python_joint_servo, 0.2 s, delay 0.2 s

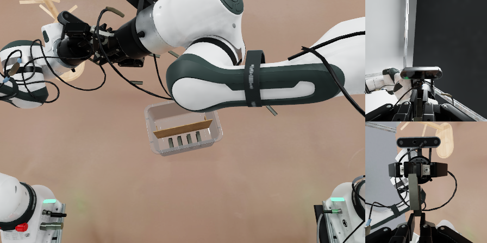R joints 39 14 31 -101 16 161 61, 288 214 456, 9 75 -66, -9 -65 -76, 13. L joints -7 11 -1 -147 -109 54 61, 367 211 454, -10 -75 66, 9 65 75, 13. Camera -93 20 1037, 36 1 -93, -1 -100 -1
right.servo_j([0.677, 0.246, 0.547, -1.762, 0.281, 2.812, 1.071])
right.gripper.move(0.013)
left.servo_j([-0.125, 0.183, -0.023, -2.559, -1.894, 0.940, 1.063])
left.gripper.move(0.013)

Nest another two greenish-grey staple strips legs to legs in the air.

right.servo_j([0.678, 0.247, 0.547, -1.761, 0.281, 2.817, 1.071])
right.gripper.move(0.000)
left.servo_j([-0.120, 0.177, -0.016, -2.554, -1.874, 0.938, 1.058])
left.gripper.move(0.000)
